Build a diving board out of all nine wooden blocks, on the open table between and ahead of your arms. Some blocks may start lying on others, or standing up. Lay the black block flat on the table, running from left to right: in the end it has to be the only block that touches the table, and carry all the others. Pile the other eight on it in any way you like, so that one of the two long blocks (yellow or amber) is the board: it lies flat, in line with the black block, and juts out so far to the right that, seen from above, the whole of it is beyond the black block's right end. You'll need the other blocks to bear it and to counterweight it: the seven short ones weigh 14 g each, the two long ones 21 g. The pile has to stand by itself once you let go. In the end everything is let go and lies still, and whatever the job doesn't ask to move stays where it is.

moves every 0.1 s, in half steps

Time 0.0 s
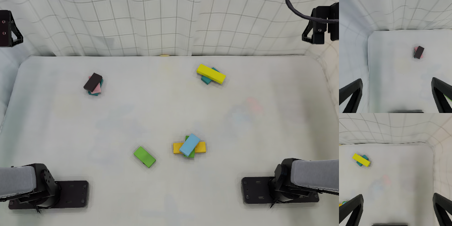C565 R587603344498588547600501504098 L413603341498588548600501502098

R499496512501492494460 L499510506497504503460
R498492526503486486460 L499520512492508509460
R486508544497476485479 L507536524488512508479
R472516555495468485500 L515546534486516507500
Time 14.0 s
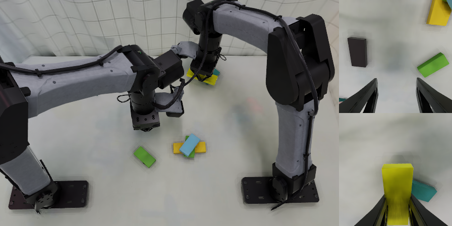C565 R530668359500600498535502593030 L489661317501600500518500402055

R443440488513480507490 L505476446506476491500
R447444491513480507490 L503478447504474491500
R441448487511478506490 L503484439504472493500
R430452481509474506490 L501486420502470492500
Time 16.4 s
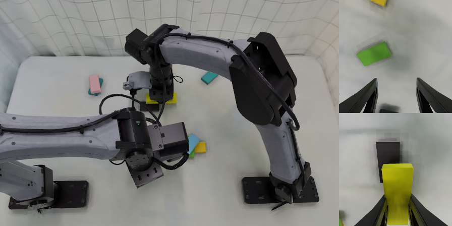C565 R500671341498600500496500600030 L489662286502600501545501411055

R491504492500504498490 L500500500
R485506484
R483508482
R490506490
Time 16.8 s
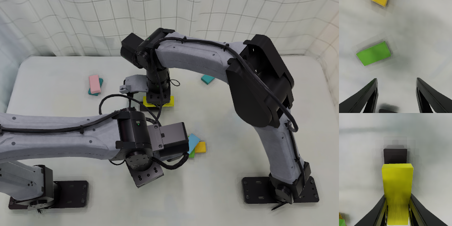C565 R498671338498600500496500600030 L489662286502600502546501411055

R497508497
R498512500
R496516499
R498514498
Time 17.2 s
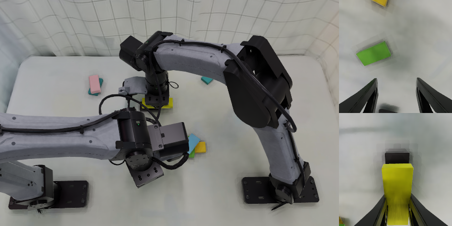C565 R497673338498600500497500600030 L489662286502600502546501411055

R500514500
R500514502
R500510502
R502508502
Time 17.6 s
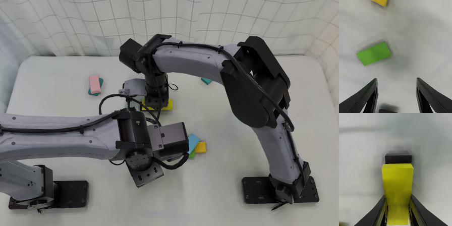C565 R497675338498600500497500600030 L489662286502600501546501411055

hold
hold
hold
hold
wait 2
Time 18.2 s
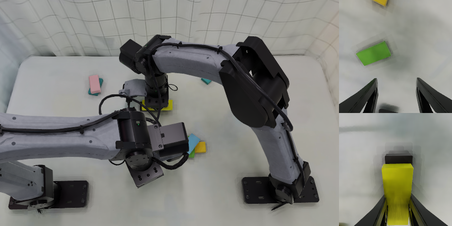C565 R497676338499600500497500600030 L489662286501600501546501411055

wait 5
R500498502500500500526
R500498502500500500526
R500498502500500500520
R498496502
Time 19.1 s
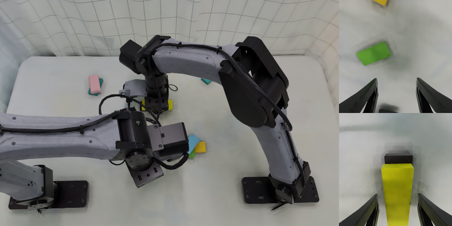C565 R497676338499600500497500600055 L489662286501600501546501411055

R498494502
R498494502
R492466507503500505500
R486436509505500507500
R483428513506500509500
R488412516508500512500
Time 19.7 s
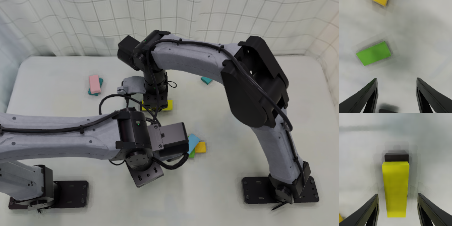C565 R497672338500600499497501600055 L489662286501600501546501411055

R504398511506500509500
R505388513506500509500
R504374519509498514500 L509492508500498498500
R510370521511498515500 L519486516500494498500
